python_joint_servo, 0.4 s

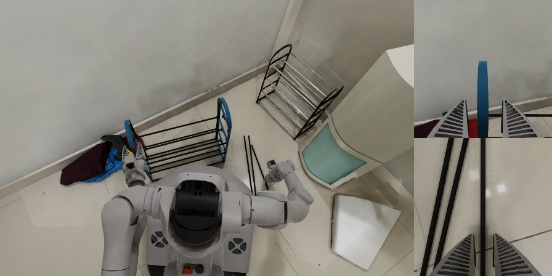R joints -38 -45 -39 -62 33 -47 18, 365 -420 50, 11 4 -99, 33 -95 0, 30. L joints 128 -3 -3 -163 -8 14 18, 322 357 542, 88 35 -34, 37 -93 0, 58. Camera -154 -24 1618, 46 2 -89, 8 -100 2
right.servo_j([-0.655, -0.785, -0.687, -1.075, 0.573, -0.813, 0.308])
right.gripper.move(0.030)
left.servo_j([2.233, -0.056, -0.057, -2.846, -0.142, 0.240, 0.311])
left.gripper.move(0.058)

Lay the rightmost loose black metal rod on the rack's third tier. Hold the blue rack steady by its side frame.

right.servo_j([-0.597, -0.705, -0.732, -0.899, 0.529, -0.719, 0.344])
right.gripper.move(0.029)
left.servo_j([2.179, -0.058, -0.071, -2.841, -0.153, 0.290, 0.312])
left.gripper.move(0.056)
